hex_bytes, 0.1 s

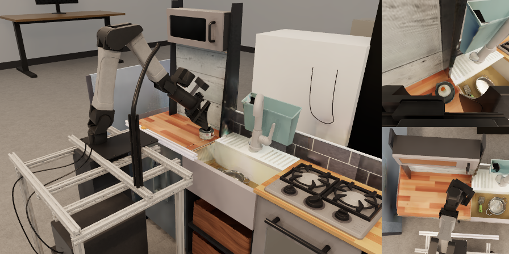R 48 515 1201, 76 62 20, 25 0 -97, 74. Camera 679, 0 40 92, 100 0 0

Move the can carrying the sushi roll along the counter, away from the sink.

7C97FD8417FE7F67FD000
